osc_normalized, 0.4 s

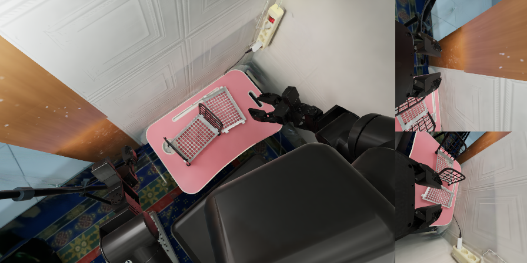R 278 -337 227, 77 21 -61, 22 -97 -6, 50. L 446 198 336, 78 -13 -62, -16 -99 1, 50. Camera 173 48 1153, 18 -14 -97, -65 -76 -1

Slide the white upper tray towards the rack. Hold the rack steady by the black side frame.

[0.083, -0.039, -0.150, 0.046, 0.124, -0.083, 0.27, -0.275, -0.246, -0.041, 0.011, 0.048, -0.005, 0.03]
